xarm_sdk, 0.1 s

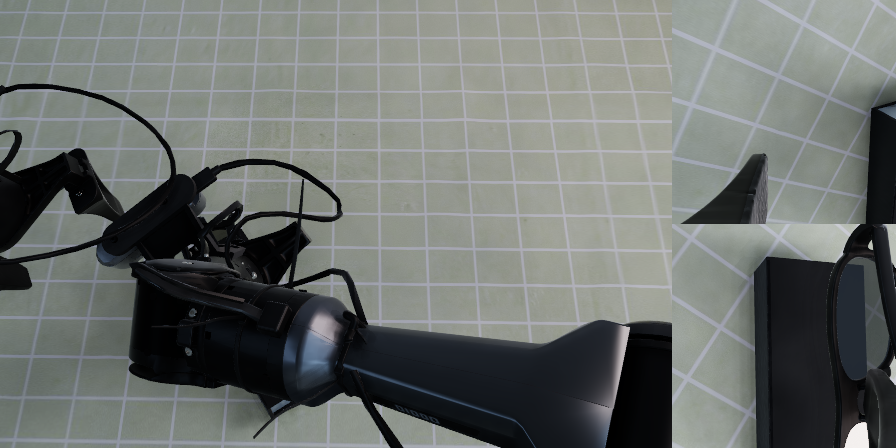R 241 96 101, 50 0 -87, 54 -78 31, 7. L 263 251 114, 16 -34 -93, 45 -81 37, 99. Camera -23 -7 707, 46 4 -89, 4 -100 -2
right.set_servo_cartesian([241.3, 96.5, 100.6, 160.4, -22.8, 42.4])
right.set_gripper_position(62)
left.set_servo_cartesian([263.5, 250.9, 113.8, 158.0, 1.3, 28.3])
left.set_gripper_position(845)

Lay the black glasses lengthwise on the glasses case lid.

right.set_servo_cartesian([237.5, 97.5, 94.0, 160.5, -21.9, 42.6])
right.set_gripper_position(28)
left.set_servo_cartesian([263.5, 250.7, 113.9, 158.0, 1.3, 28.3])
